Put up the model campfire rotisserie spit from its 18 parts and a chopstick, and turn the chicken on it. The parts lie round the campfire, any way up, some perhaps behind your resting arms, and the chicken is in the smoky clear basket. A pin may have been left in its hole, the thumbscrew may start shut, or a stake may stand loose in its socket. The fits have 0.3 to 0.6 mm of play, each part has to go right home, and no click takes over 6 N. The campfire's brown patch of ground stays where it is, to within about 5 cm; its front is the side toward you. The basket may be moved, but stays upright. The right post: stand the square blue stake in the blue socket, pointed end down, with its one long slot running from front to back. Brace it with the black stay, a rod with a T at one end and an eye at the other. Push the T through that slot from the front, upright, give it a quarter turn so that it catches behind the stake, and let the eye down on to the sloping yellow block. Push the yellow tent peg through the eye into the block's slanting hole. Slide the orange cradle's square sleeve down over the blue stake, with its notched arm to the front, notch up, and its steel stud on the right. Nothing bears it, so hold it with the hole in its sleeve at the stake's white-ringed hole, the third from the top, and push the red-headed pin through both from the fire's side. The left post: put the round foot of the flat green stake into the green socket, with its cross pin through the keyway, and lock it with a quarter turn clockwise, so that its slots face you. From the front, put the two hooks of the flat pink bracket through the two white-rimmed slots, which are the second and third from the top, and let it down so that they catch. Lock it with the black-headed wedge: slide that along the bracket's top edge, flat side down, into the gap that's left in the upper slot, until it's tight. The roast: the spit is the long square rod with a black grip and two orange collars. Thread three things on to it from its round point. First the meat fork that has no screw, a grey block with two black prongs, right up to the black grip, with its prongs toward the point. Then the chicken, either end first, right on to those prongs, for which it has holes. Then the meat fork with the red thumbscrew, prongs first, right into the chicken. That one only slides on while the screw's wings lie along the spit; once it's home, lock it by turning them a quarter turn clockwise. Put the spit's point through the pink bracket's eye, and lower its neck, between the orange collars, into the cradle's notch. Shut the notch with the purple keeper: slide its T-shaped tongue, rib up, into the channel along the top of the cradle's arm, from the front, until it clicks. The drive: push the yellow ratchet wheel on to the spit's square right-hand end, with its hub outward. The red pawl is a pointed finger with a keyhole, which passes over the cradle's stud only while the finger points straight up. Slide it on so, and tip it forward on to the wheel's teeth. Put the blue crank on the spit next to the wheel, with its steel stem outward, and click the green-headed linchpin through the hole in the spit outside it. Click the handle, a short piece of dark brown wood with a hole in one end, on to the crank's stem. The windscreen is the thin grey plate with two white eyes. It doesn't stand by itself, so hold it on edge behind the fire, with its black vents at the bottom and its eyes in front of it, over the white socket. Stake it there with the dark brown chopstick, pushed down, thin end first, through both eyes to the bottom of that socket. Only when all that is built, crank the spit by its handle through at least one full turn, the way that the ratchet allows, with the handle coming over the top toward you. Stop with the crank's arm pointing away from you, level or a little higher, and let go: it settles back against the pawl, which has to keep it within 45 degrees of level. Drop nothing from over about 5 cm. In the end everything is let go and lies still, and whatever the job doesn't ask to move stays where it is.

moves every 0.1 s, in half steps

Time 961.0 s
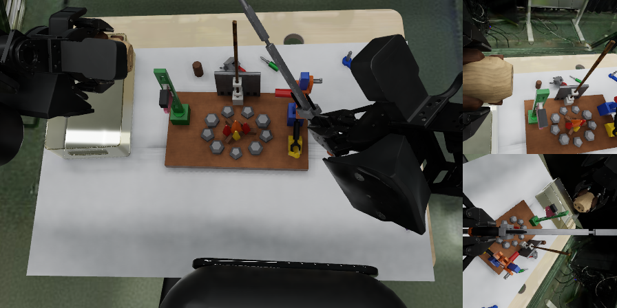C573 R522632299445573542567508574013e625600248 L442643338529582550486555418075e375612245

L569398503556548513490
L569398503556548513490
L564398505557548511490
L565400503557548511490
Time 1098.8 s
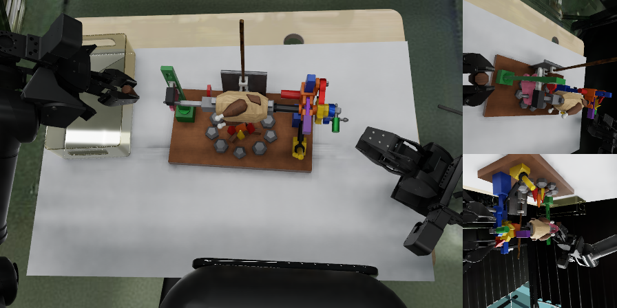C573 R545665306415496552504400500024e631606232 L445667328572569507510500400019e393651245

L528500372502504501490e444488397
L552504379501506503490
L572506388499506502490
L593506404500506500490
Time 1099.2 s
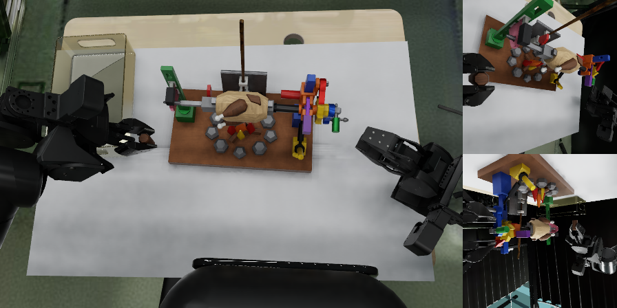C573 R545665306415496552504400500024e631606232 L454667307571570506508500400020e387651229

L606508415501506498490
L618510427498508499490
L622510435498508499490
L628512447501508498490
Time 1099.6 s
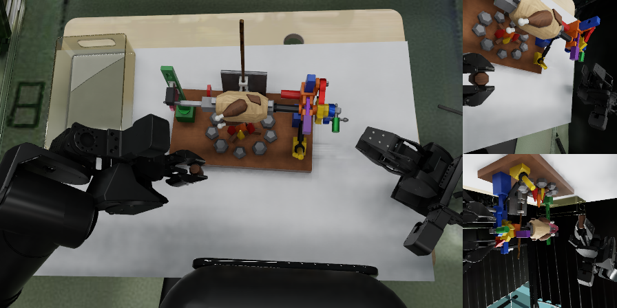C573 R545665306415496552504400500024e631606232 L479670293572569504506500400019e394658232

L631516450501508498490
L630526457500508500490
L628532462500508500490
L623546469498508499490
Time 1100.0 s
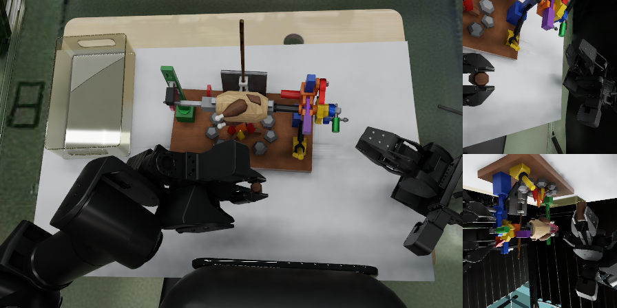C573 R545665306415496552504400500024e631606232 L505676286573569503502501400019e408664242

L619558476497506501490
L608568482497506501490
L598572484497506501490
L564566490
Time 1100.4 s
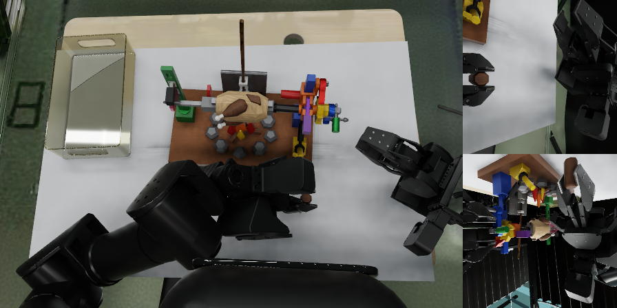C573 R545665306415496552504400500024e631606232 L527688283573568500499501400019e422670245

L537556491
L515544496
L506536496
L501528498
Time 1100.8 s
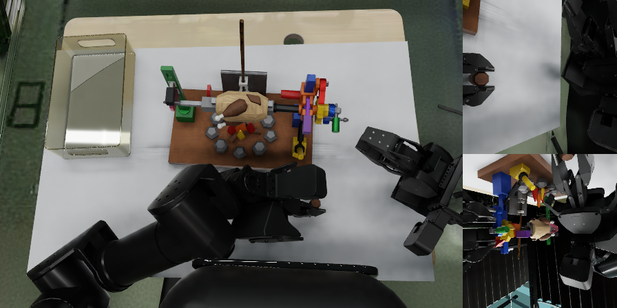C573 R545665306415496552504400500024e631606232 L530696283573569499499500400019e425672243

L496524498e499506482
L496516498
L499506497
hold
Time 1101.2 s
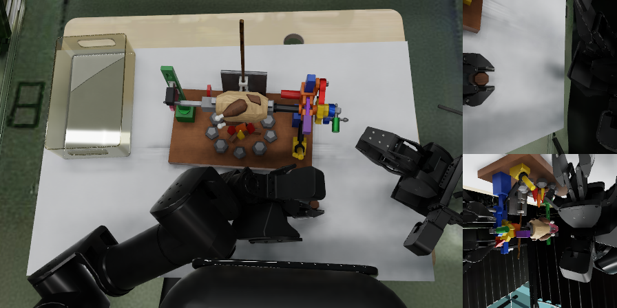C573 R545665306415496552504400500024e631606232 L530698283572569499499500400019e425672241

hold
hold
R500500500500500500512 L498500499500502500515
R500500500500500500512 L498500499500502500515
R500500500500500500508 L497502501500500500513
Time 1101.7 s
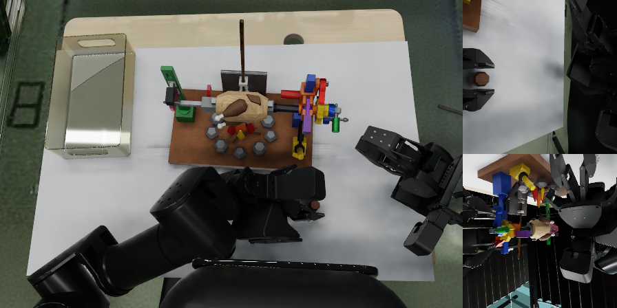C573 R545665306415496552504400500035e631606232 L530698282573569499498500400031e425672241

L497502501500500500505
hold
hold
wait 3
R489510486495494482500 L487490500
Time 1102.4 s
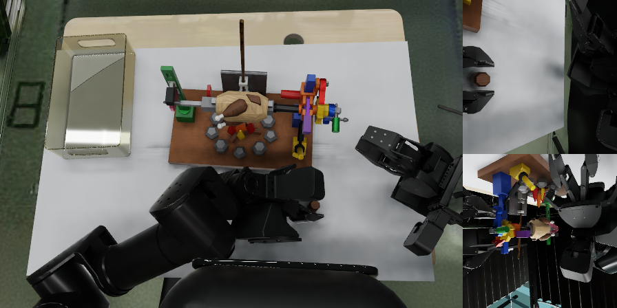C573 R545666306414500552501400501035e631606231 L530698283573569499498500400033e424672241

R477522474490490465500 L475478502500498500500
R470518469489486453500 L460462501
R468516470488482444500 L451454497
R469510472488480441500 L428446493
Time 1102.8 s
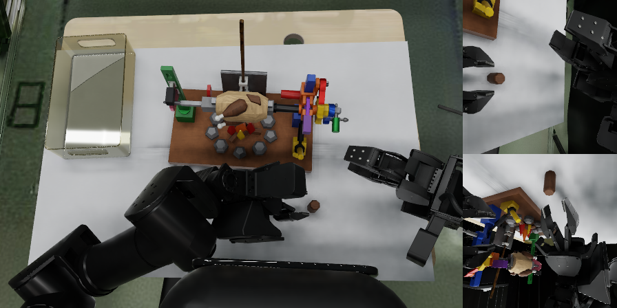C573 R540674299417539540463408511035e632606225 L520691282572569499499500400033e417670240

R469508472487480439500 L413442488
R467510471486480436500 L404442489
R465512471486478436500 L405442487
R466514469486476436500 L421452490
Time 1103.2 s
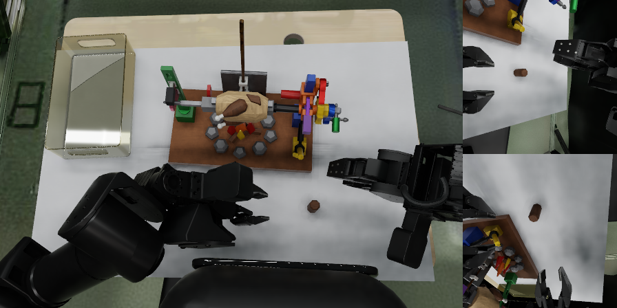C573 R536679293441578523423438514035e629600236 L501680279572569499499499400033e404665234

R469518468484476435500e450456627 L439460494
R468522465484476435500e429462639 L469480496
R461526460483476437500 L490492502
R462532458484478444500
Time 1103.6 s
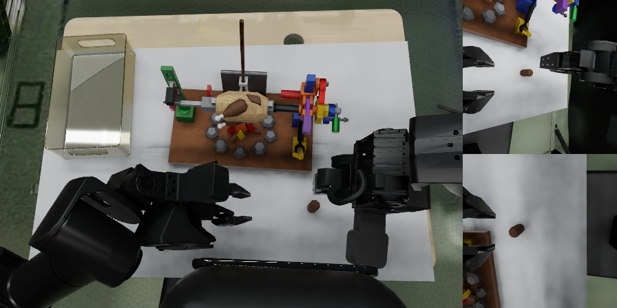C573 R531684286481598506402481506035e615591262 L495677279573569499499500400033e399662231

R466536464486482454500
R479536479491490472500
R485532489497494488500
R496518494498498495500
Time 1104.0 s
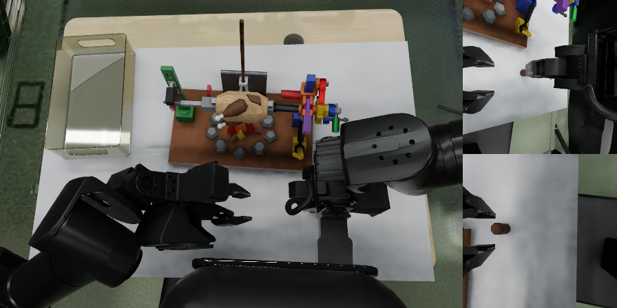C573 R527690283499600501400499500035e601590276 L495677279573569499499500400033e399662231

R501508494 Le506506496
Le506506496
R500502496
R500502496
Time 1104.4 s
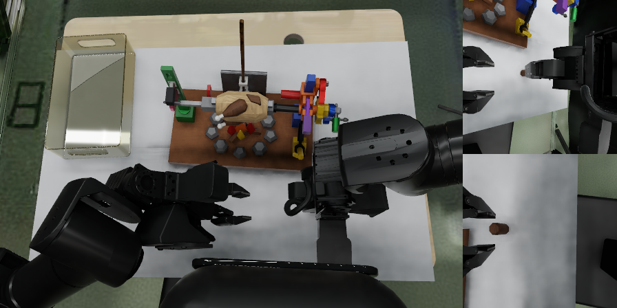C573 R527690283499600500400499500035e601591276 L495677279573569499499500400033e400663231

R500502496
hold
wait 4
R503516499
R505530498501500498500
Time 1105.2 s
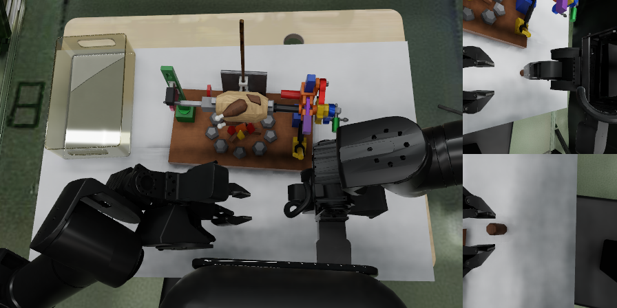C573 R527692282500600500400500500035e600592277 L495677279573569499499500400033e400663231

R505538498
R503538499
R502530501
R500524500
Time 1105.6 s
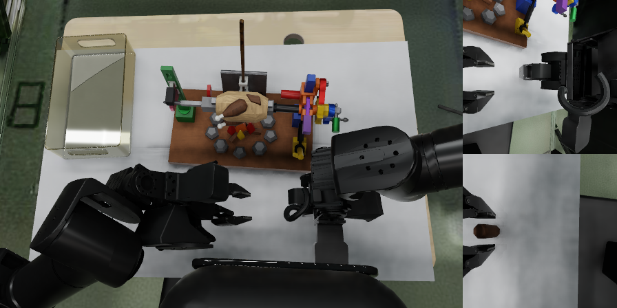C573 R528698282500600500400500500035e599595278 L495677279573569499499500400033e400663231

R499512502
R499504502
hold
hold
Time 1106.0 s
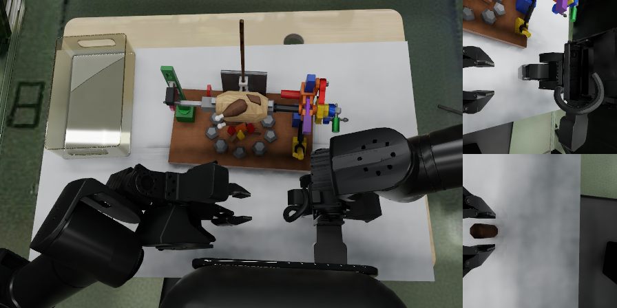C573 R528699282500600500400500500035e598595279 L495677279573569499499500400033e400663231

R499500502500500500465
R499500502500500500465
R500500500500500500477
R500500500500500500482
